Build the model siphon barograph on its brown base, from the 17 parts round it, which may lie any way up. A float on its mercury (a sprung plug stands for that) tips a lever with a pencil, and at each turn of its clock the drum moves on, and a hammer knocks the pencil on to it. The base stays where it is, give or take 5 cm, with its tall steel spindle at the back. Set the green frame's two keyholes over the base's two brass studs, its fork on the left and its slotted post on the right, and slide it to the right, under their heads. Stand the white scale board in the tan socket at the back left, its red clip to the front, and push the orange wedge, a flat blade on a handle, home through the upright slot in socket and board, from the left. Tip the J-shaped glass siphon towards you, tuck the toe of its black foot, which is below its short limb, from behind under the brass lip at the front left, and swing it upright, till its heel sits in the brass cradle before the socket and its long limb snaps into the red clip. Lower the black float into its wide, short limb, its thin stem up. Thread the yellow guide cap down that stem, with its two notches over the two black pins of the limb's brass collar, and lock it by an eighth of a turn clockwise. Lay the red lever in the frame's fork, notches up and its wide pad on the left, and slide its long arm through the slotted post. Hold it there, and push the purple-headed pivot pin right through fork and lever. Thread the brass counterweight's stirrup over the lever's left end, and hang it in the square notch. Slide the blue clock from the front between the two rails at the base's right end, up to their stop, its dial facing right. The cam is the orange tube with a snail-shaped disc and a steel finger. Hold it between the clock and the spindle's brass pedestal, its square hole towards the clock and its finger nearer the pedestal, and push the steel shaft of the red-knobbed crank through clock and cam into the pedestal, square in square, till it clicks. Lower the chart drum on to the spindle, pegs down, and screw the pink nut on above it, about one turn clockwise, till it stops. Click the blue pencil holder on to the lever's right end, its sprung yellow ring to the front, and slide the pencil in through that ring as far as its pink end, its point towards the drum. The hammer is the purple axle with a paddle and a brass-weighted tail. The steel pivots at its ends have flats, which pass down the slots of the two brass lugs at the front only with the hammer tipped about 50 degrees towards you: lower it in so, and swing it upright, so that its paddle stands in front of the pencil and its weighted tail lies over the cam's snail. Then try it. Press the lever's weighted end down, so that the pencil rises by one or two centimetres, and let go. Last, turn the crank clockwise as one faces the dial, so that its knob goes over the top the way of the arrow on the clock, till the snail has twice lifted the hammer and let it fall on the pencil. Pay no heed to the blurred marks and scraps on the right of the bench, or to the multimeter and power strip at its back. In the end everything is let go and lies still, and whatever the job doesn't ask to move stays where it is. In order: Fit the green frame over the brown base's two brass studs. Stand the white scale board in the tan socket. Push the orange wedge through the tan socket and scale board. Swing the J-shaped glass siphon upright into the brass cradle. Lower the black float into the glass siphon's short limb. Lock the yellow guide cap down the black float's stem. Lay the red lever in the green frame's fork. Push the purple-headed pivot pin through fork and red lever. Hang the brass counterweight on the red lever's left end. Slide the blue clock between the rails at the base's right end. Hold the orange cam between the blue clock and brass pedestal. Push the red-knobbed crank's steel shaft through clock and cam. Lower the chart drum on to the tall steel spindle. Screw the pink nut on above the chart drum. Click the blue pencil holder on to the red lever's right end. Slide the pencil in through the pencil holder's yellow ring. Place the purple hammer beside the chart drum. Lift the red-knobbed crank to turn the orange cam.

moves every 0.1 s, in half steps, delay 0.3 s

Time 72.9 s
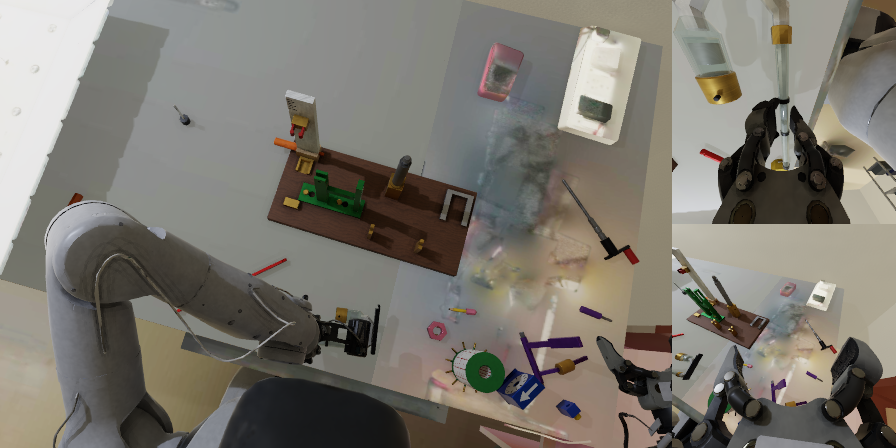C578 R616677248488526596599498513121e587720152 L491748237517598489486491401013e431630268

L502496502
L502496502
L502498502
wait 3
L493480508494492499490
L487462515487486499490
L481460527481478498490
L476466532477472497490
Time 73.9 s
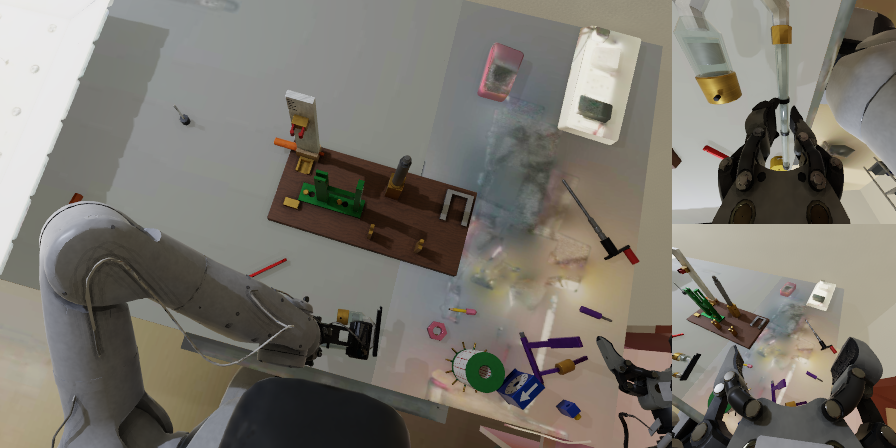C578 R616677248488526596599498513121e587720152 L491746236517598488486490401013e428628267

L474470539475468497490
L475472536475470497490
L475474534477470497490e419526487
L474474532477470497490e423530484
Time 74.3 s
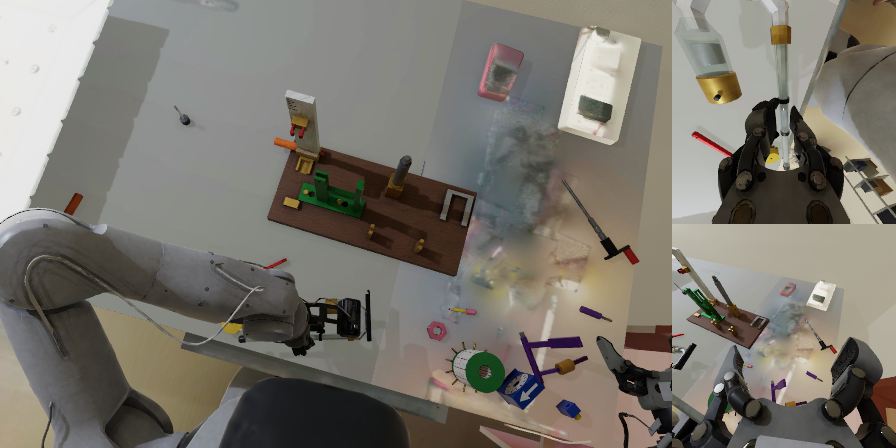C578 R616677248488526596599498513121e587720152 L487738240521595476501475403013e414628266

L478474529472470496490
L478476531472470496490
L479478533475470497490
L479478533475472497490
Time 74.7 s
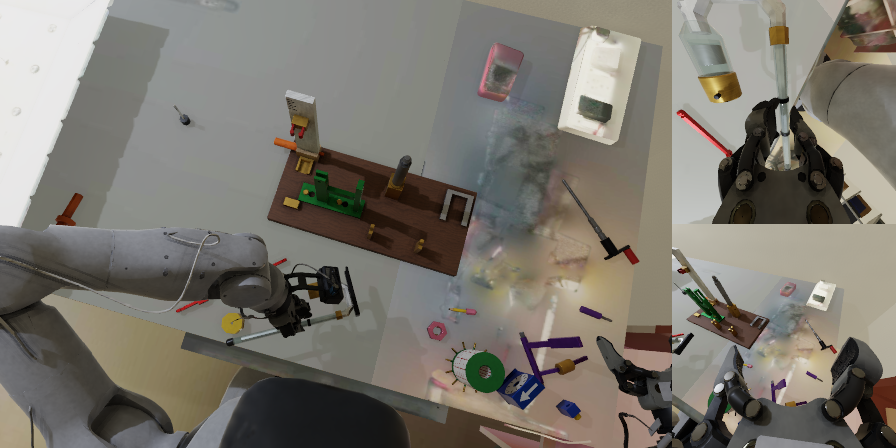C578 R616677248488526596599498513121e587720152 L482732246529589465520458411013e398632262

L481478535474472495490
L481480537474470495490
L481480537472472496490
L481480537472472496490e469532488
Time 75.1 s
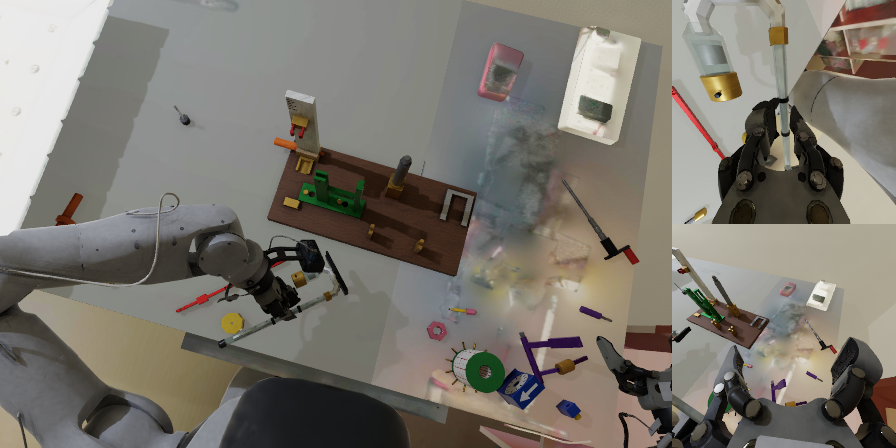C578 R616677248488526596599498513121e587720152 L478727252539580455535442427013e389636259

L484482538472472496490e473532489
L488480539472472496490
L489480541472474496490
L489480543472474496490
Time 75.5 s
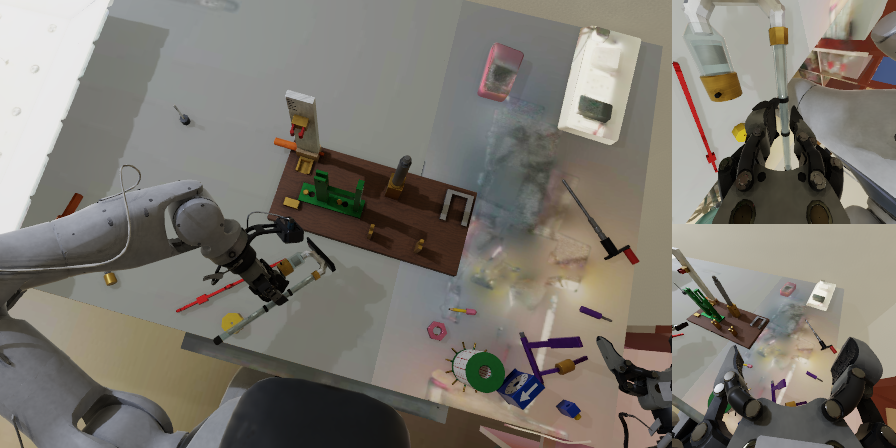C578 R616677248488526596599498513121e587720152 L474723259551569449547428448013e382640256

L487484544472472496490
L487486544472474496490
L489488545472474496490
L492488547471474498490
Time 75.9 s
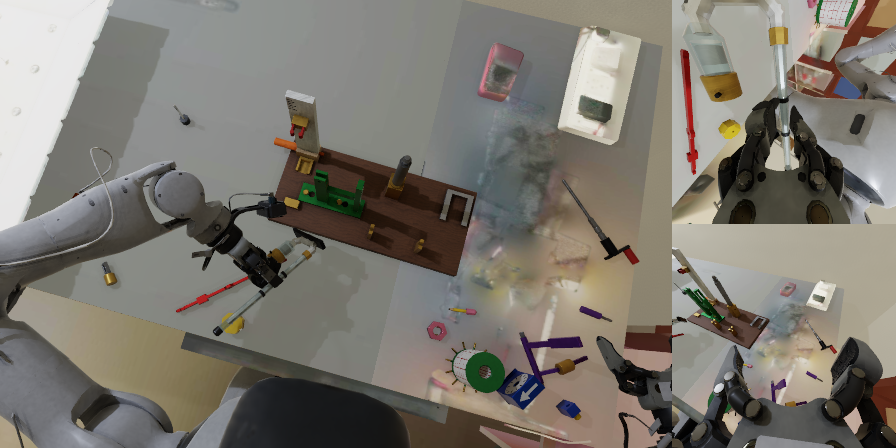C578 R616677248488526596599498513121e587720152 L472718267563557447551418474013e380644255

L494486546471474496490
L498486548472476496490e499524504
L500486547472476496490
L500484549472474496490
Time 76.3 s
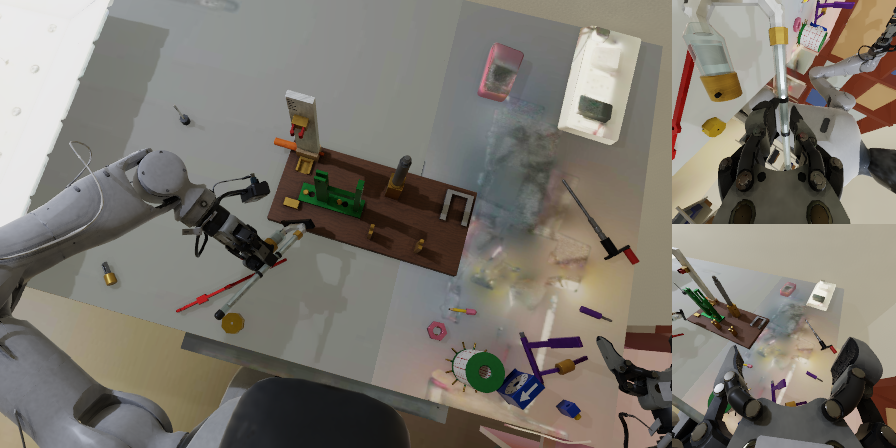C578 R616677248488526596599498513121e587720152 L470714277574544450552414501013e379647256

L500486549471476496490
L505486550472476496490
L509488549472476496490
L509488549472476496490
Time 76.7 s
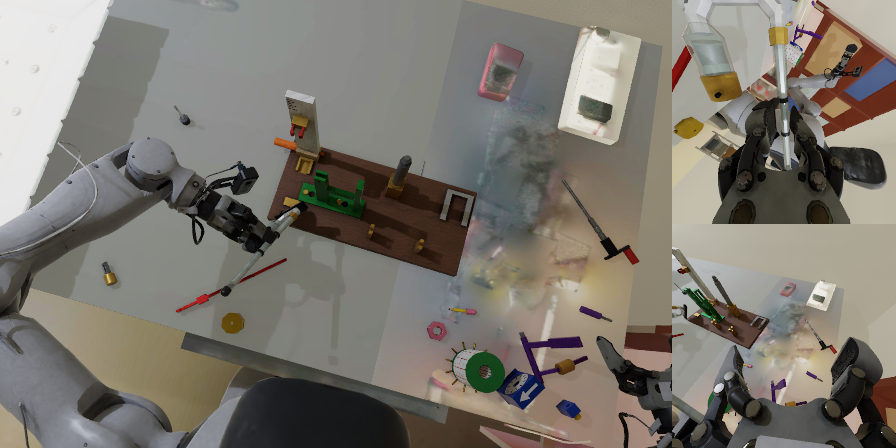C578 R616677248488526596599498513121e587720152 L470711286584532456547416529013e380651257

L509488549472476496490
L511488551472476496490e501524504
L513488552471476496490e501526504
L513486552472476494490
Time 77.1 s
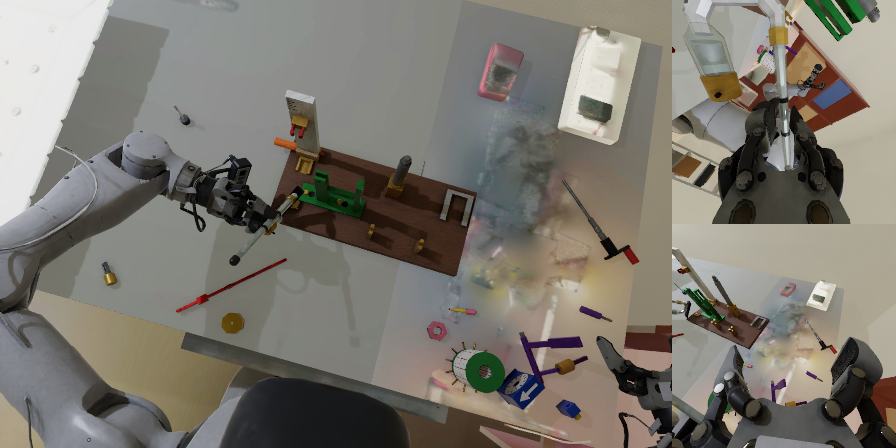C578 R616677248488526596599498513121e587720152 L471709297592521467537424553013e381654259

L513486552472476496490
L515488552472476496490
L518488555472476496490
L519490557472478496490
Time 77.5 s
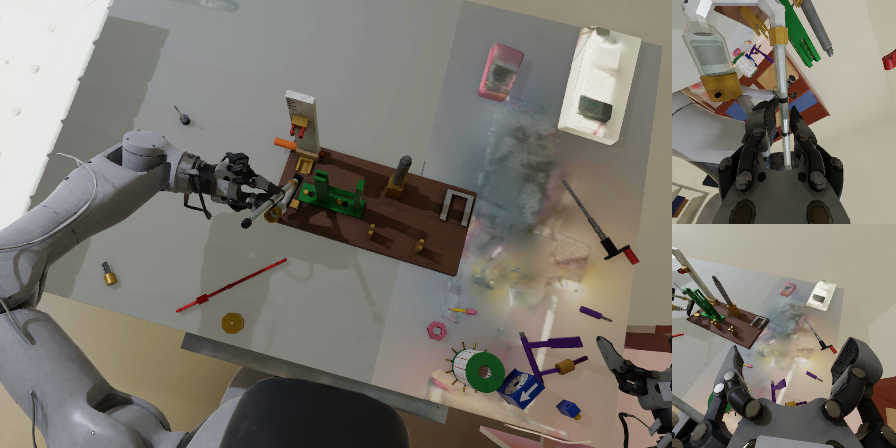C578 R616677248488526596599498513121e587720152 L474707307597513480524437574013e382658260

L518492555477480497490e510520510
L515498550483484498490e510520508
L513496540487488495490
L509498525491494498490
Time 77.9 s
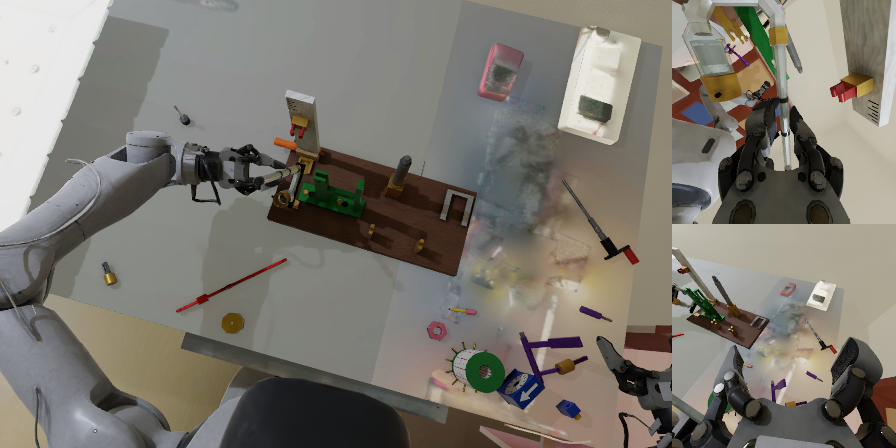C578 R616677248488526596599498513121e587720152 L477705319599509495509454588013e384659261

L507508513
L504514509
L504516507
L503512505
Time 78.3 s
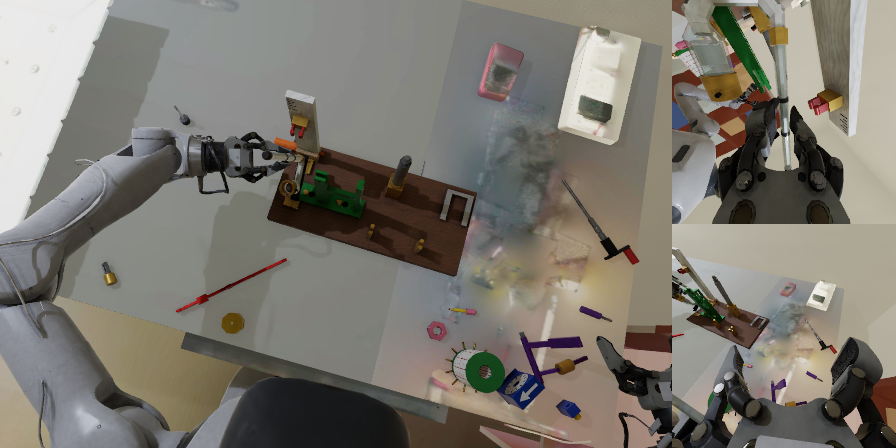C578 R616677248488526596599498513121e587720152 L479705326600508501502461592013e386662263

L503510505
L503510503
L503510503
L503508503
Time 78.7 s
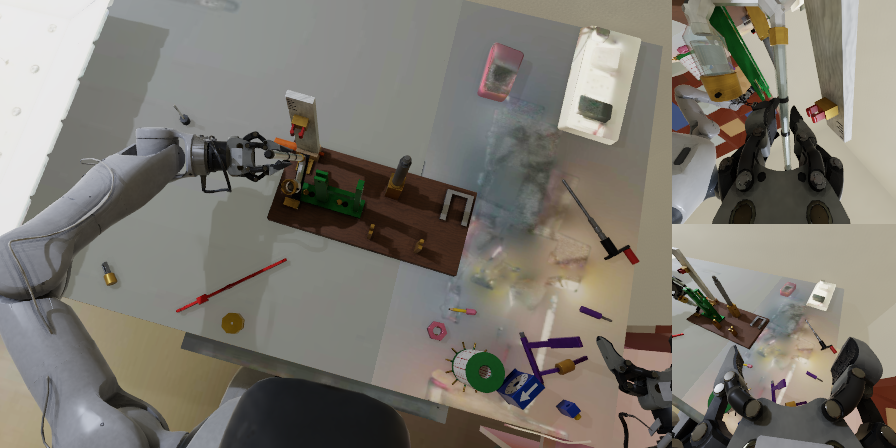C578 R616677248488526596599498513121e587720152 L479709327600508502502462592013e388663264

L503508503
L502504502
hold
hold
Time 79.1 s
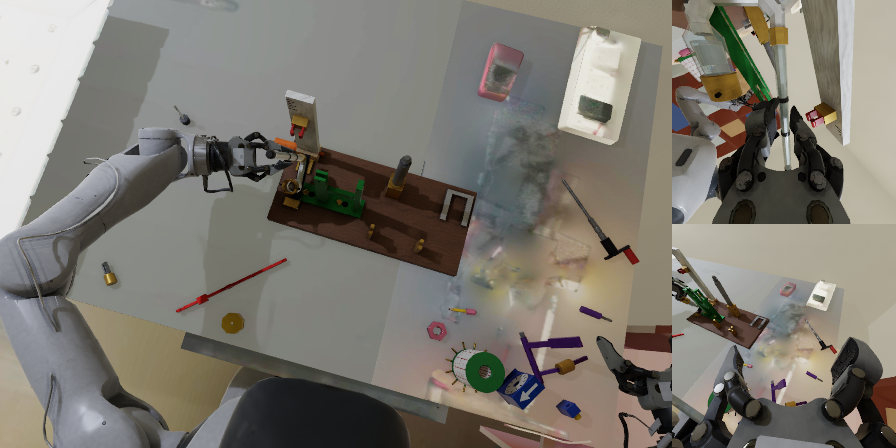C578 R616677248488526596599498513121e587720152 L479711328600508502501462592013e389665265

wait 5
L500500502506502507490
L498502502509506514490
L498504502506504509490
L498508500
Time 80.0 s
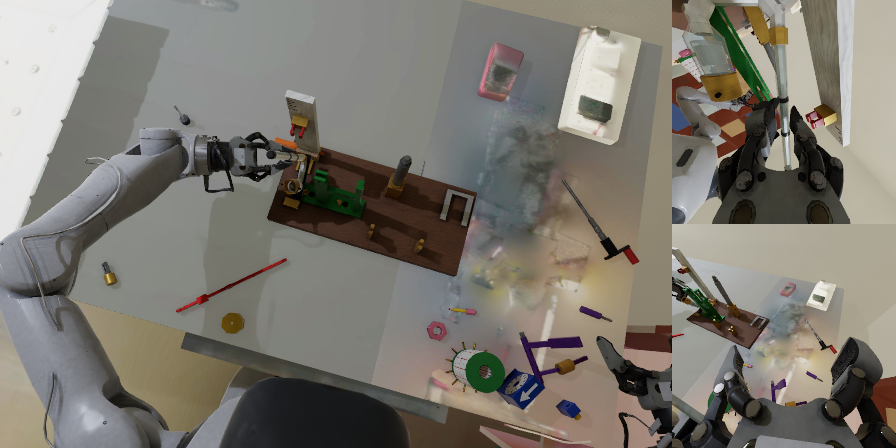C578 R616677248488526596599498513121e587720152 L479711328600508501502461592013e390665265

L500514498
L500516498
L500510498
L500504498
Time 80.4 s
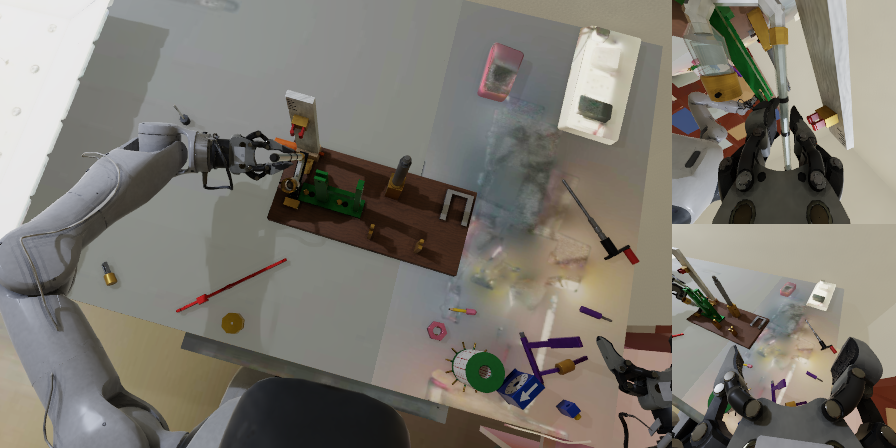C578 R616677248488526596599498513121e587720152 L479712328599513499506458591013e390664266

hold
L502504502495500503490
L505506503489500505490
L506504507487500505490
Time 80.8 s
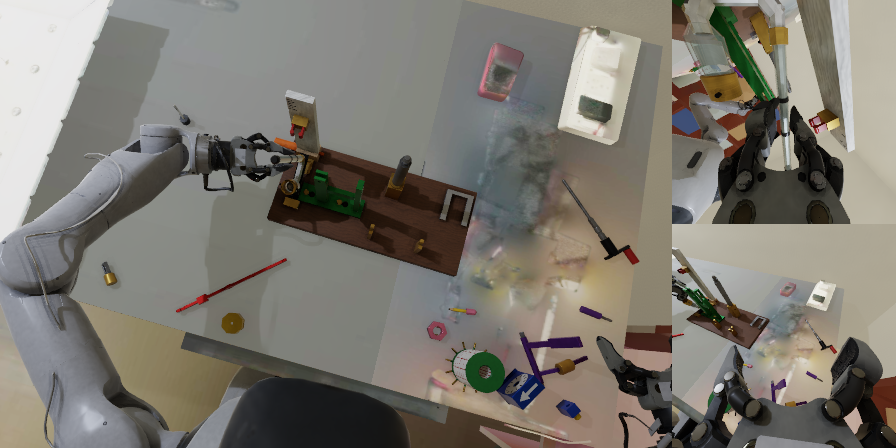C578 R616677248488526596599498513121e587720152 L479714328599513499506458591013e391665266

L504506509485500505490
L504504507491500504490
hold
hold
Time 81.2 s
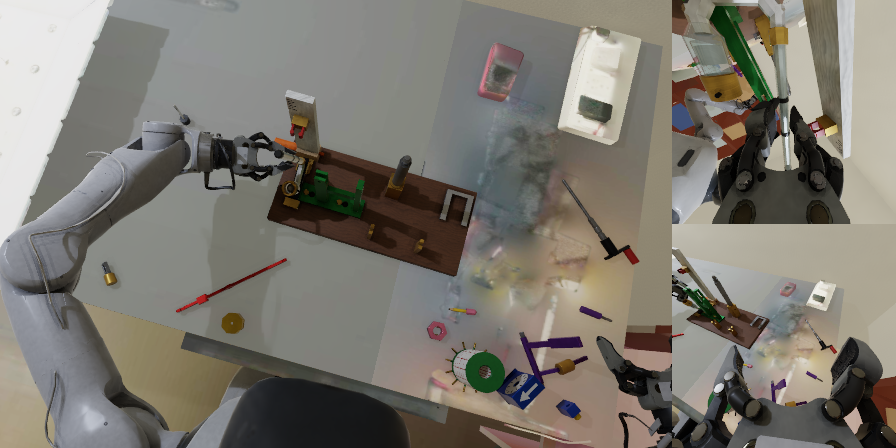C578 R616677248488526596599498513121e587720152 L480715329599516498508466594013e392665267

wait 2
L502504510490500502490
L507510521480500504490
L510512527481500506490
L509510523483500506490
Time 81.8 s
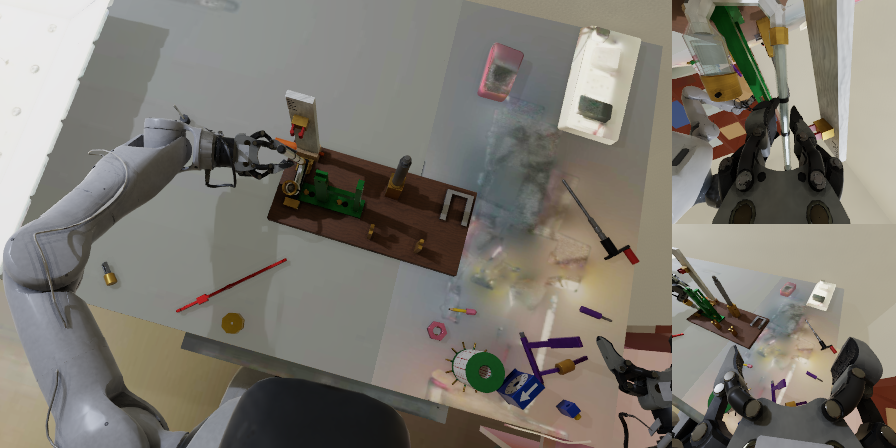C578 R616677248488526596599498513121e587720152 L480715330598517497508470595013e394665268

L505506515488498503490
L503506512492498502490
L505506511492500502490
L505506511490500502490
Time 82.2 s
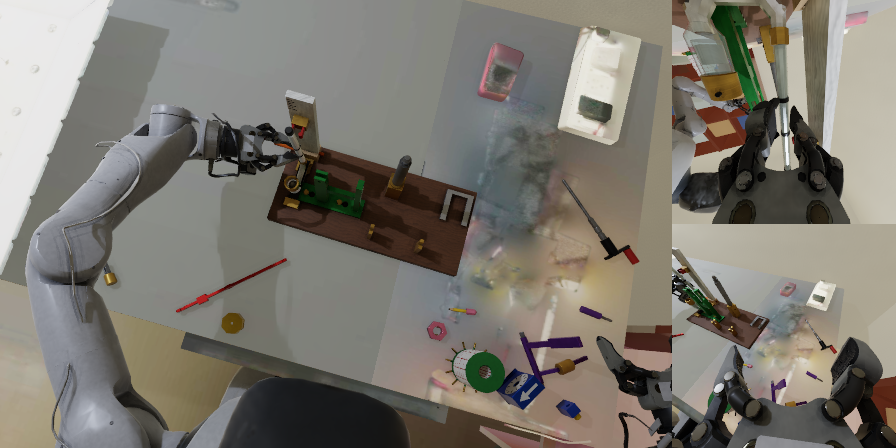C578 R616677248488526596599498513121e587720152 L482718334598521495509483598013e400667271

L504506509492500502490
L504504507494500501490e524498509
L504506507494500501490e526498509
L502508510495500503490
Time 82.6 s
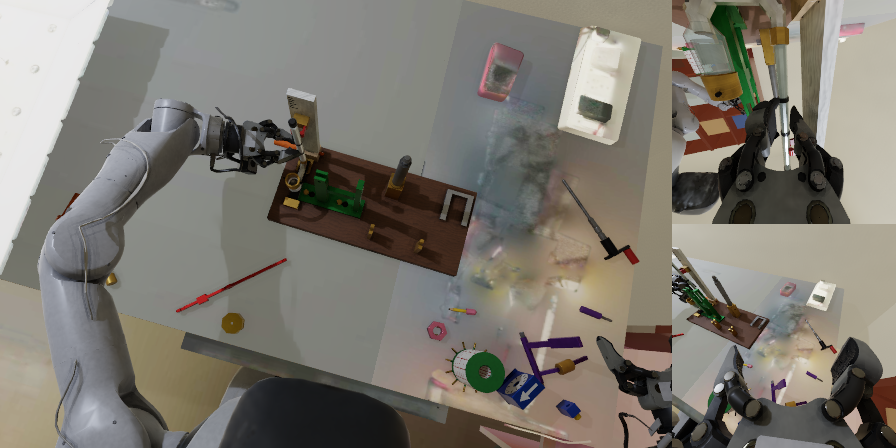C578 R616677248488526596599498513121e587720152 L482719336597523493509490599013e404668272

L503508512497498503490
L500508508
L499506506
L499506504
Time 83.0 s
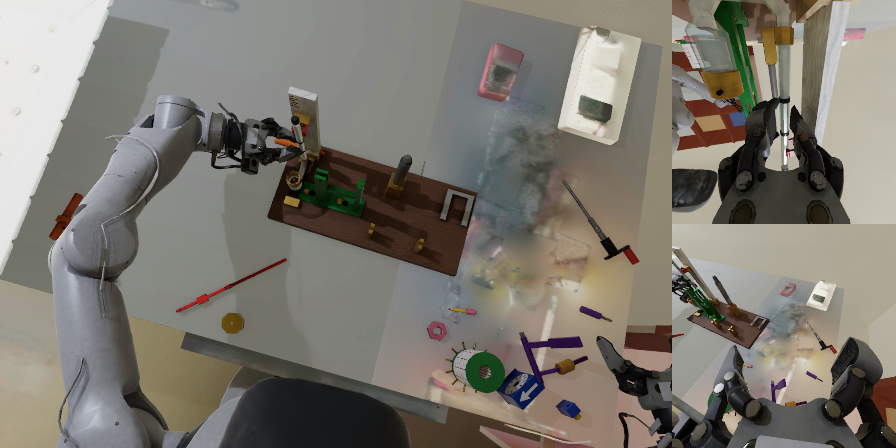C578 R616677248488526596599498513121e587720152 L483719337597522492510495599014e408669273

L498506502
L498506502
L498506502
L498506502
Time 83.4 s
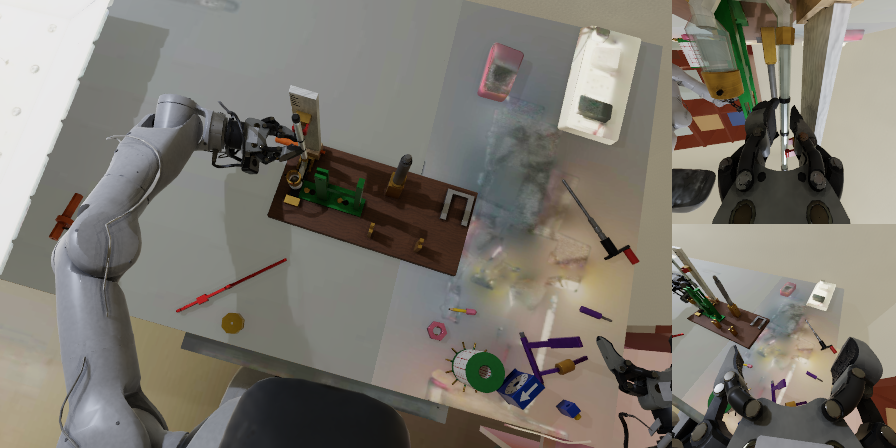C578 R616677248488526596599498513121e587720152 L483719337597522492509496599014e410669274

L498506502
L498506502
L498506502
L498506502
L498506502
L498506502
L499508506498500502490
L500508508495500503490
L500510510495500503490
L500512508497500505490
L500514508497500505490
L499514506495502505490
L498514502497502507490
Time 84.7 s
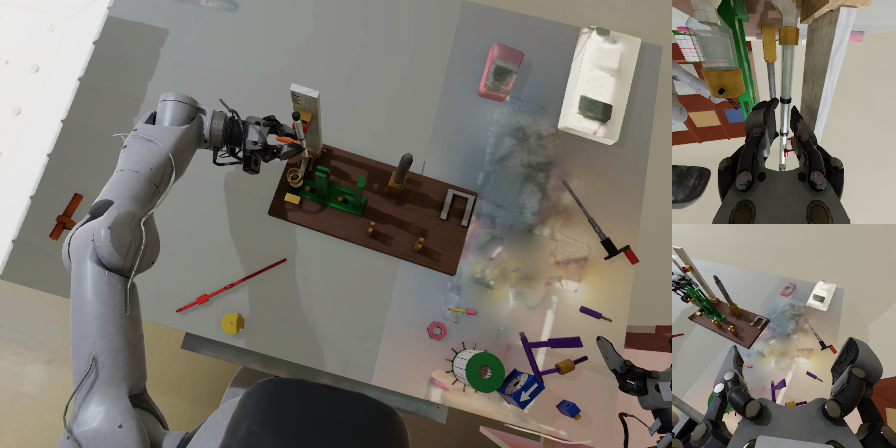C578 R616677248488526596599498513121e587720152 L484719339598520491509500600014e416669275

L498514500497504507490
L496510501
L498510500
L498508498
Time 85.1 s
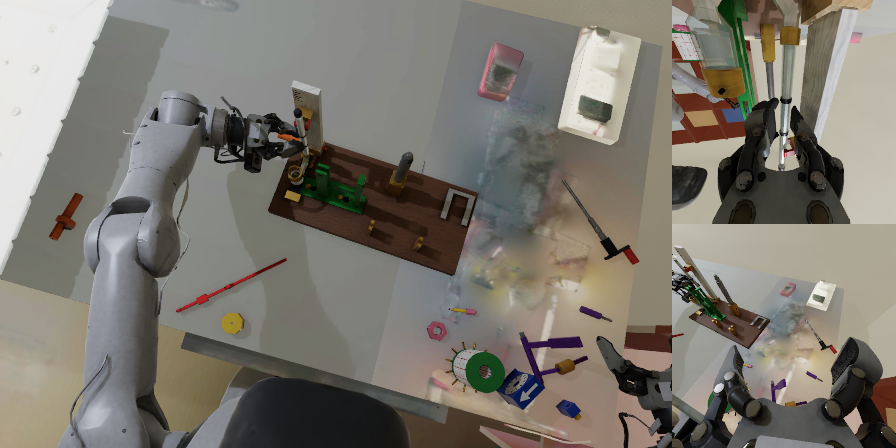C578 R616677248488526596599498513121e587720152 L484720340598521492508501600015e424669276

L498508498
L498508498
L498506500
L498506500
L498506500
L498506500
L498506500
L498504500
L498504500
L498504500
L498504500
L498504500
L498504500
L500506502496500501490
L503506503
L504506501497498503490
L502504500
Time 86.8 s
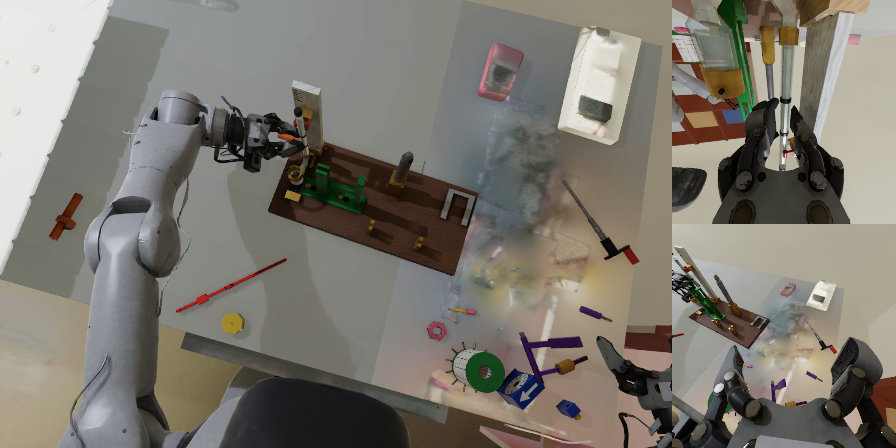C578 R616677248488526596599498513121e587720152 L484720340597522492508501600014e424669276

L502502498
L502502498
hold
hold
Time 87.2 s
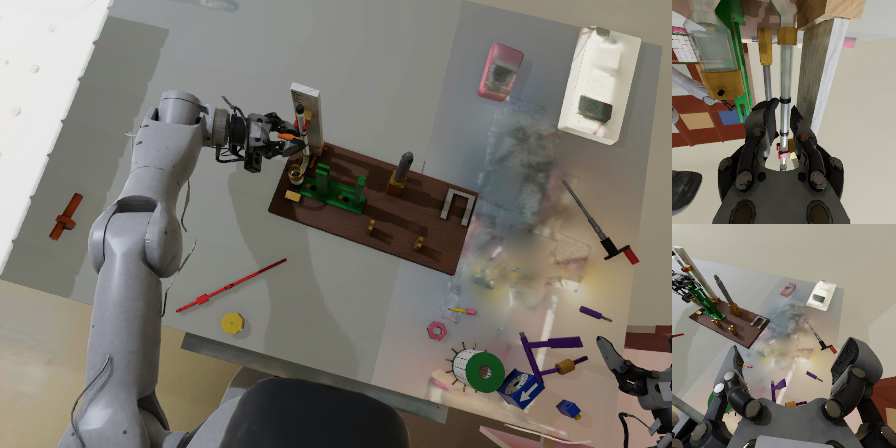C578 R616677248488526596599498513121e587720152 L485721341597523494506502600014e425668276

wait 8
L502502498500500500514
L502502498500500500510
L502500498500500500507
L502490502
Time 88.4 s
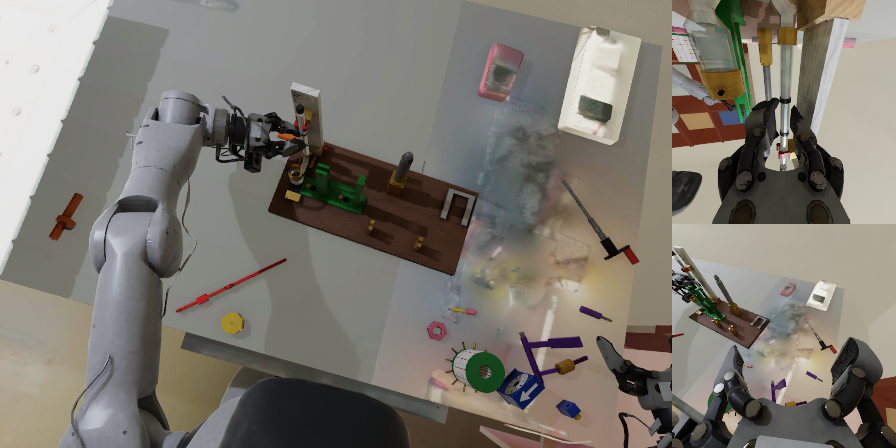C578 R616677248488526596599498513121e587720152 L485721341597523494506502600015e425668276

L503488503
L503486503
L503486503
L503488505
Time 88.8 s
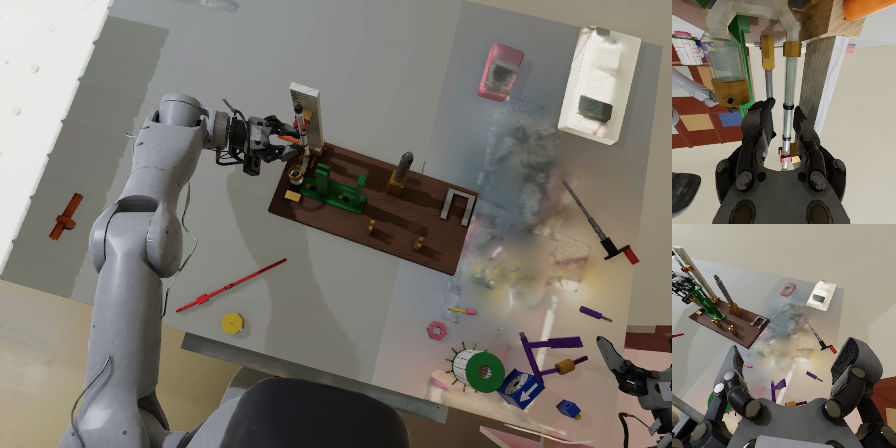C578 R616677248488526596599498513121e587720152 L484723340597524493506503600023e426668276

L503488505
L503488503
L505488503
L505488503
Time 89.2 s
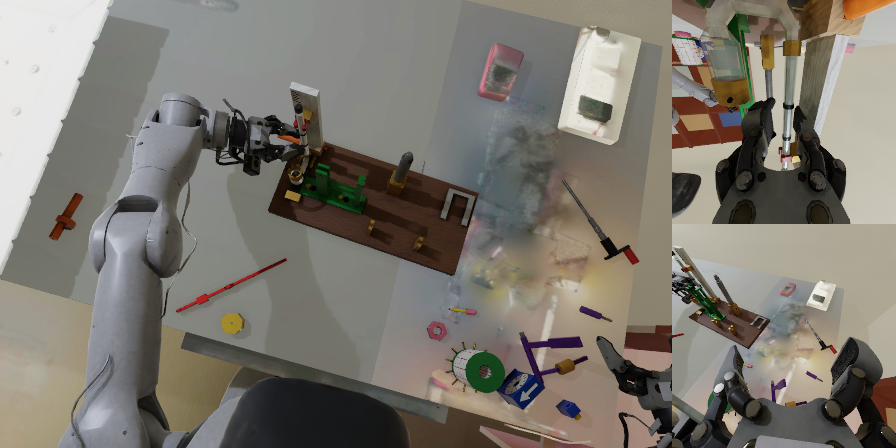C578 R616677248488526596599498513121e587720152 L484723340597525493506503600023e426668276

L503486503
L503486503
L505486505
L503488505
L503486505
L505488503
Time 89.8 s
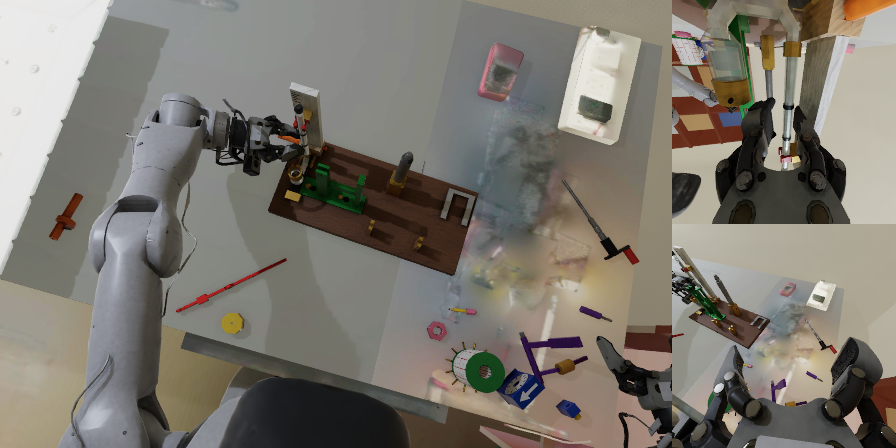C578 R616677248488526596599498513121e587720152 L484723340597525493506504600023e426668276

L505486503
L505486503
L505486503
L503486505
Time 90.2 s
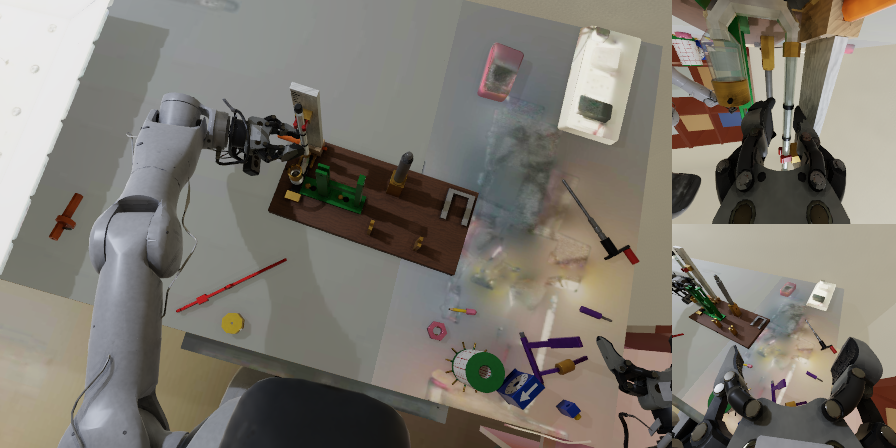C578 R616677248488526596599498513121e587720152 L484723340597525493506503600023e426668276

L503486505
L505486503
L505486503
L503486505
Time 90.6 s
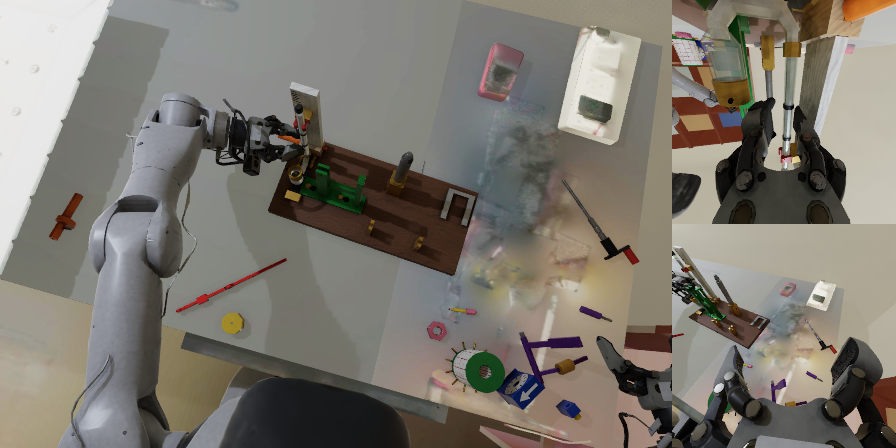C578 R616677248488526596599498513121e587720152 L484723340597525493506503600023e426668276

L503486505
L505486503
L505486503
L505486505
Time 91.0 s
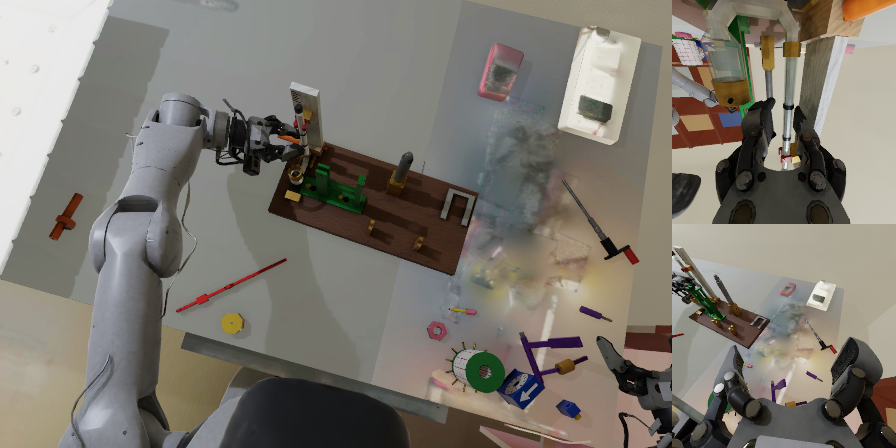C578 R616677248488526596599498513121e587720152 L484723340597525493506503600023e426668276

L503486505
L503486505
L505486503
L505486503
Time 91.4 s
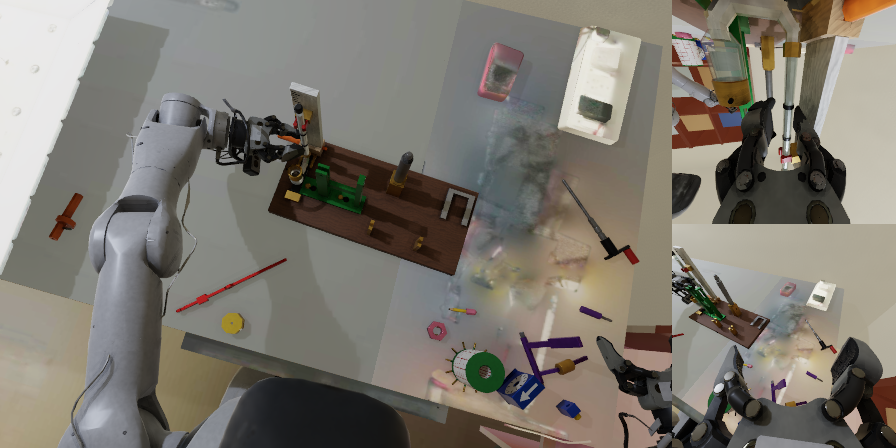C578 R616677248488526596599498513121e587720152 L484723340597525493506503600023e426668276

L505486503
L505486505
L503486505
L477478507
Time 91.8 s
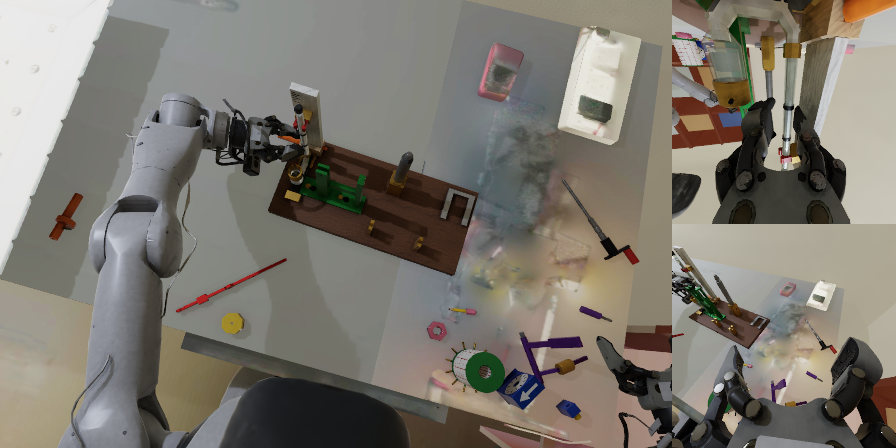C578 R616677248488526596599498513121e587720152 L484723340597525493506503600023e425668276

L451472509
L443474512514502507515
L456476514524506517515
L464484514527508523522
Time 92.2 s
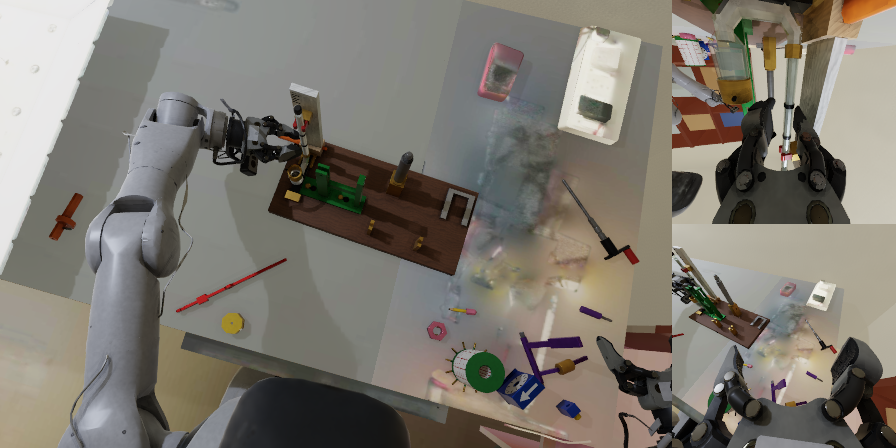C578 R616677248488526596599498513121e587720152 L481723339596526492507504600023e424667276

L462490512526508523515e468452495
L463492510526506525509e466450493
L472480512529506518500
L475482509527508521500
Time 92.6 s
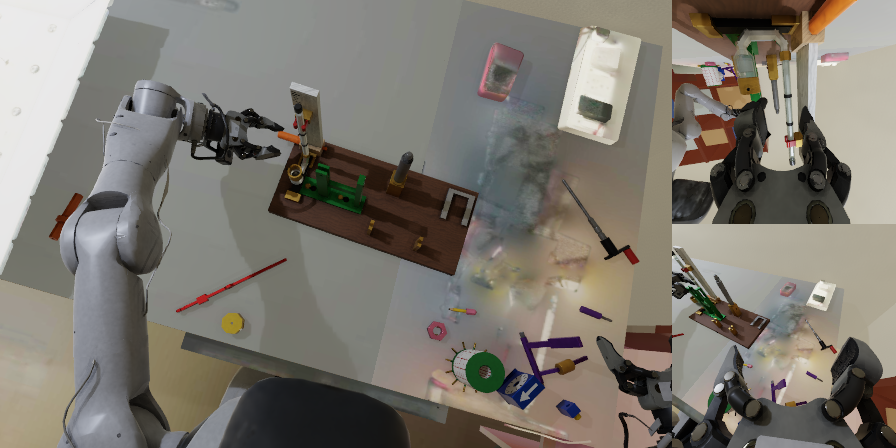C578 R616677248488526596599498513121e587720152 L470723341590542492513491599045e419660276

L469490509526508523500
L469490509526508525500
L471492508526508525500
L475492507526508523500e486448483
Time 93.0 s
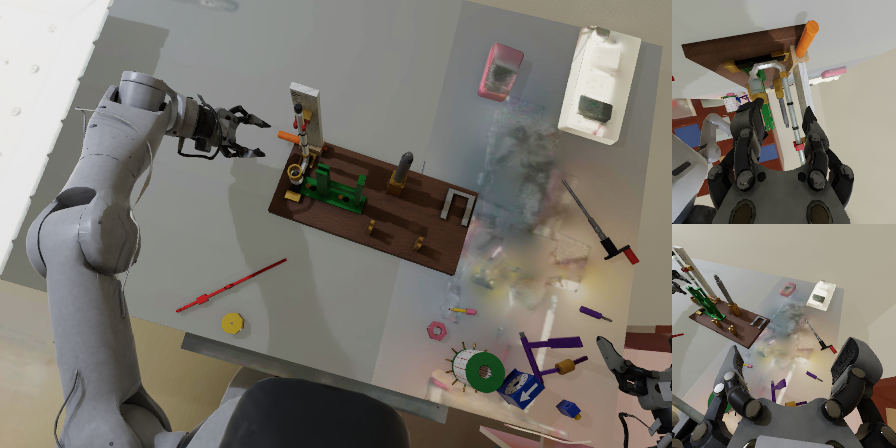C578 R616677248488526596599498513121e587720152 L463725342580560497522476595050e415650274

L479492507526508523500e486452481
L481488508526508523500
L481490506526510523500
L479494505526510523500
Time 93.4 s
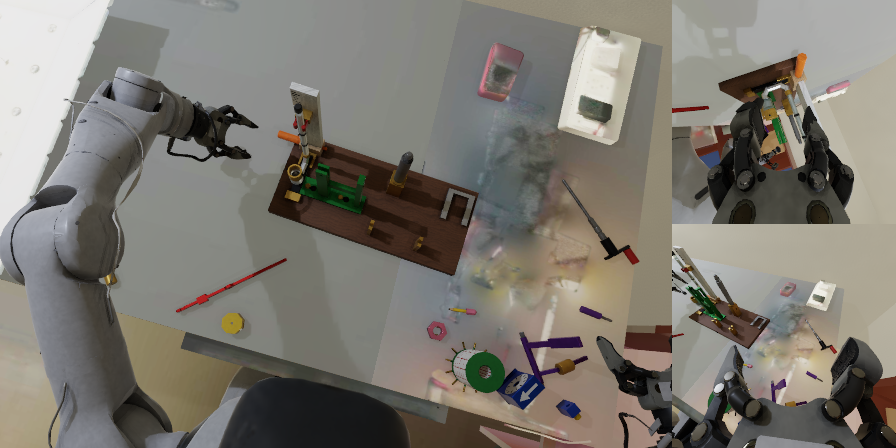C578 R616677248488526596599498513121e587720152 L455727343565576505534465587050e414640271

L479494505526508525500
L480494504526508525500
L482494504526510525500e497464478
L480496502524510525500e498468480
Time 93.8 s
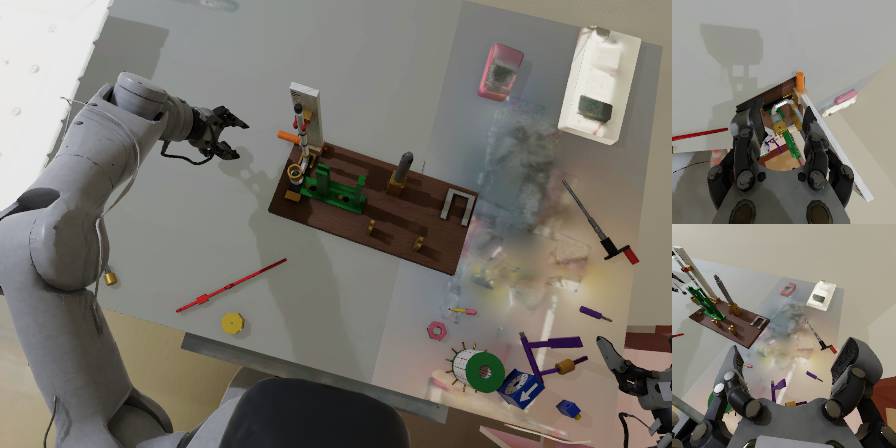C578 R616677248488526596599498513121e587720152 L448728345550585517546457578050e413631268

L487494505526510523500
L483496506526508523500
L480498502524508525500
L480500502524510525500
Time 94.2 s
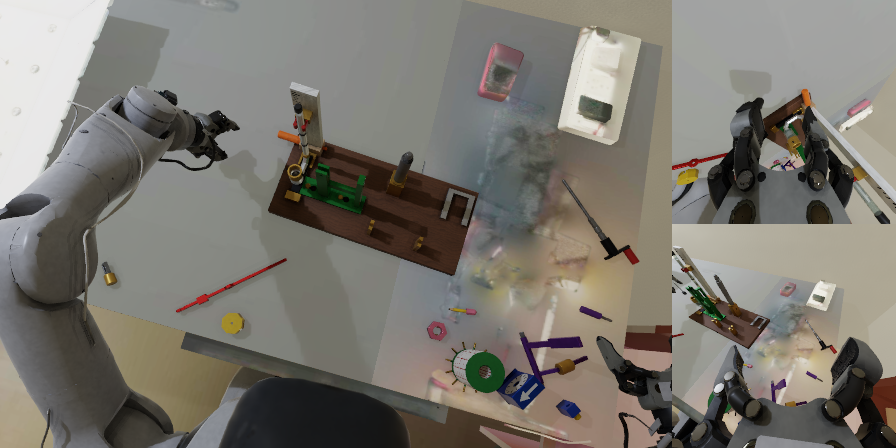C578 R616677248488526596599498513121e587720152 L442729346532589531560455566050e414624264

L482500502524510525500
L478502503524508525500e510488492
L478502503524510525500e509492494
L482502504524510524500
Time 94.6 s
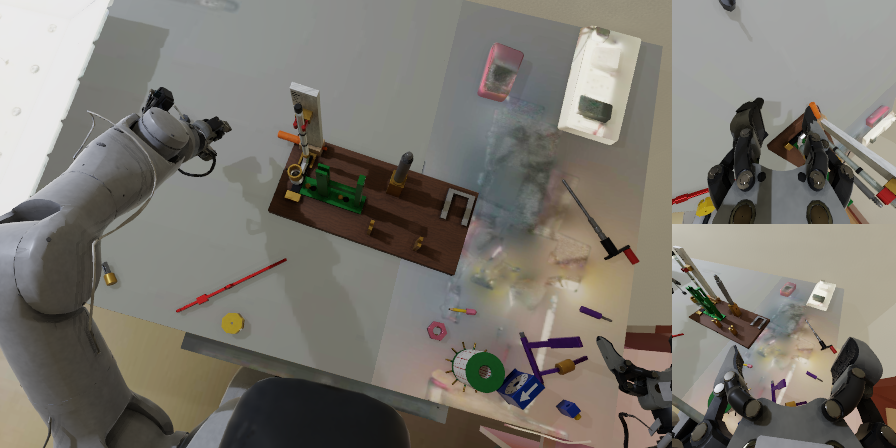C578 R616677248488526596599498513121e587720152 L436730347516587546573458554050e418620262

L480502502522508526500
L478506503522508526500
L478508503522510526500
L474510502522508526500
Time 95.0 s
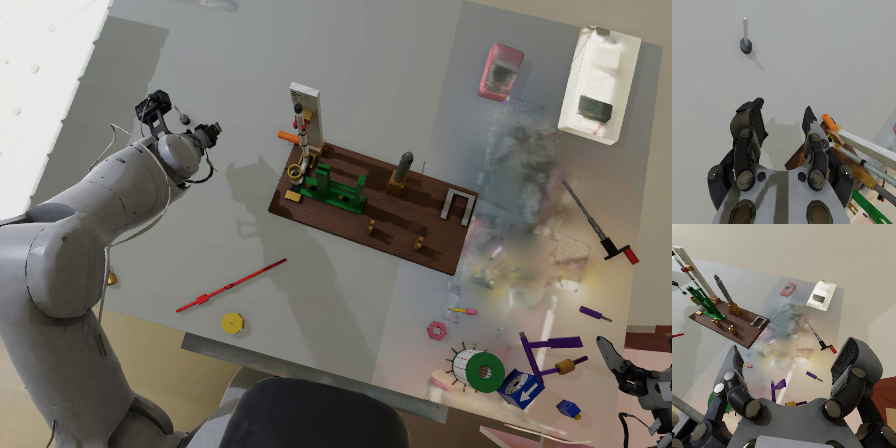C578 R616677248488526596599498513121e587720152 L429730349502579561584465542050e422618261

L472510502524508525500
L472512502522508528500e516530519
L470514502522508528500e515536521
L473514506522508524500
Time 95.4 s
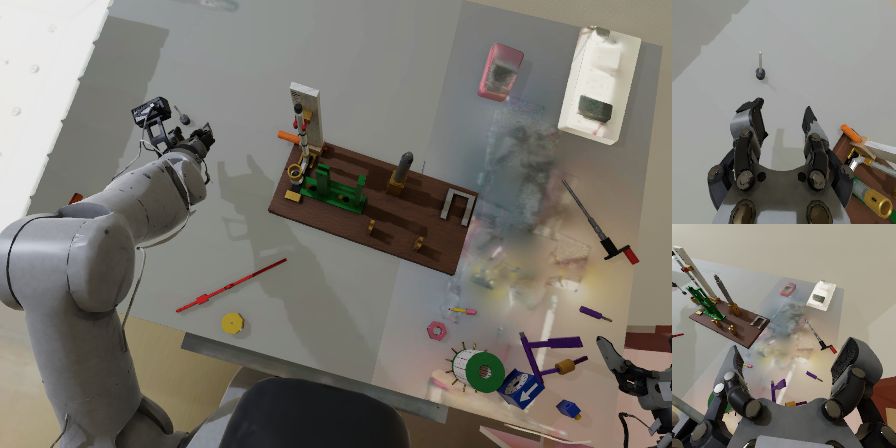C578 R616677248488526596599498513121e587720152 L423731350491566575592476532050e428621263

L472514504517508523500
L482510504512506516500
L490508510508504508500
L495508515507502505500
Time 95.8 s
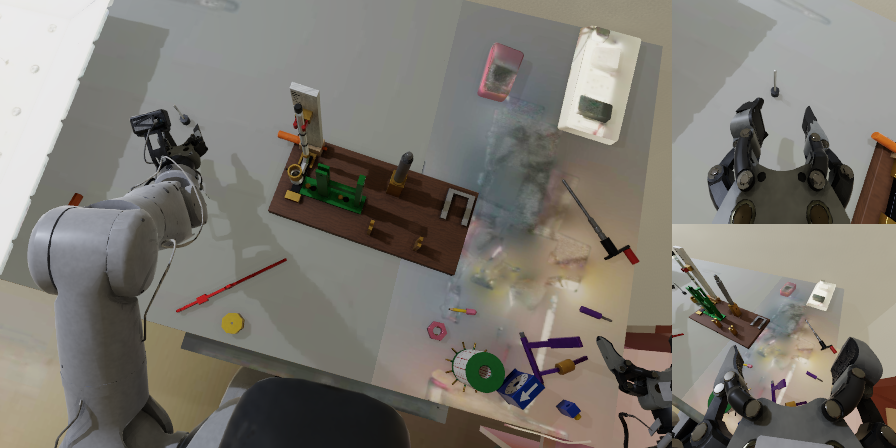C578 R616677248488526596599498513121e587720152 L415733352484549586597491523050e432628267

L497506515
L499504513502500502500
L499502513504502501500
L498502511504502501500
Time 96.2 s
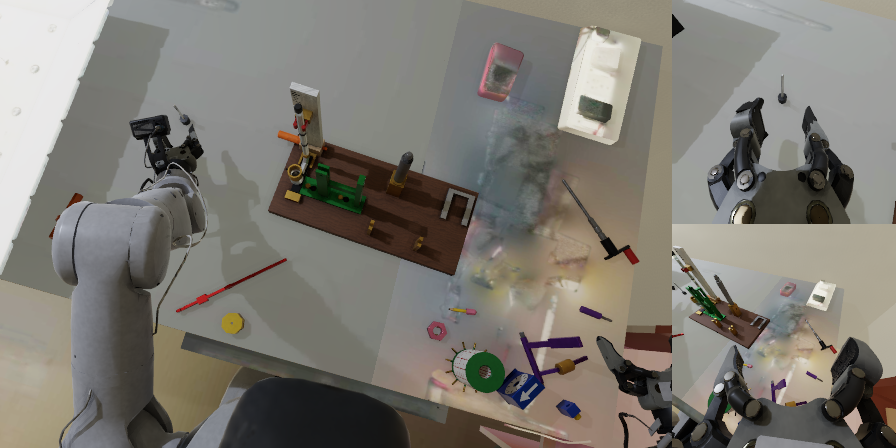C578 R616677248488526596599498513121e587720152 L412735353482542589598497521050e434634270

L498504511502500502500
L499502513502500502500
L500500508
L503498503
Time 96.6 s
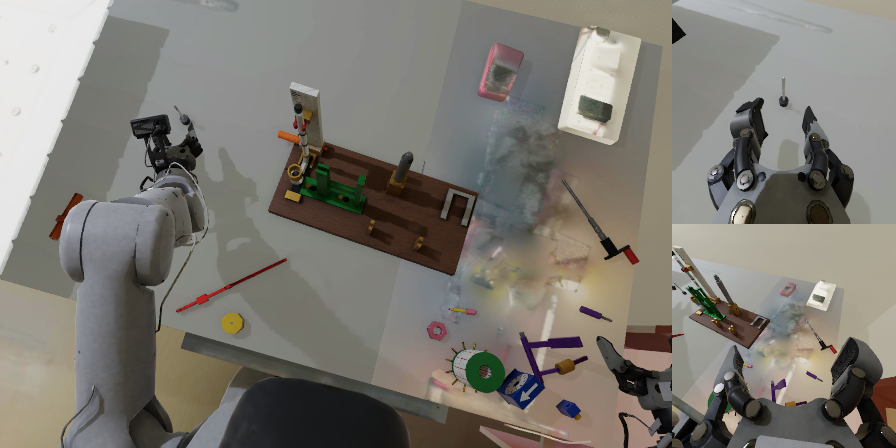C578 R616677248488526596599498513121e587720152 L411736355482540590598499520050e434637271

L505498503
L505498503
L505498503
L505498503
